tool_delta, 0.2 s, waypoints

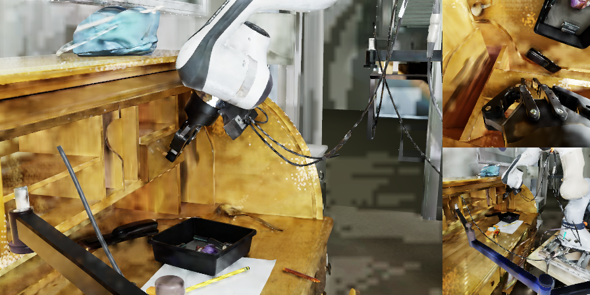R -105 269 1212, -50 80 33, -31 19 -93, 19. Camera 468, 0 21 98, 100 0 0

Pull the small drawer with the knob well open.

R511499493500501500481
